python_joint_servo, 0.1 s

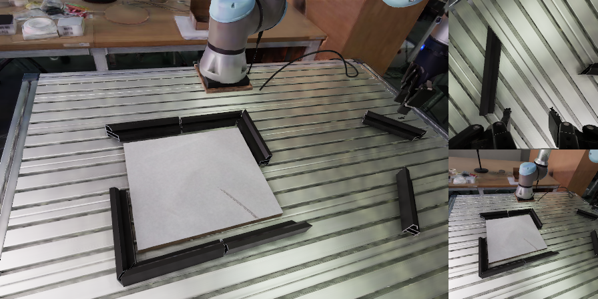R joints 118 -82 115 -123 -90 154, 362 348 126, 0 0 -100, 82 -58 0, 48. Camera 744 -295 494, -63 30 -72, 30 95 13
arm.servo_j([2.062, -1.428, 2.013, -2.152, -1.564, 2.691])
arm.gripper.move(0.048)

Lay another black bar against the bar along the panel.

arm.servo_j([2.223, -1.364, 1.928, -2.132, -1.562, 2.958])
